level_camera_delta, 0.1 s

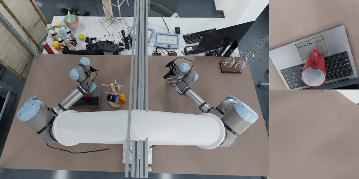R 297 1516 854, -35 89 28, 72 6 70, 88. L -468 1429 688, -20 95 -25, 95 12 -30, 87. Camera 1634, -1 91 42, 100 1 0

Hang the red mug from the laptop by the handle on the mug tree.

R500500500 L475532495488503492501
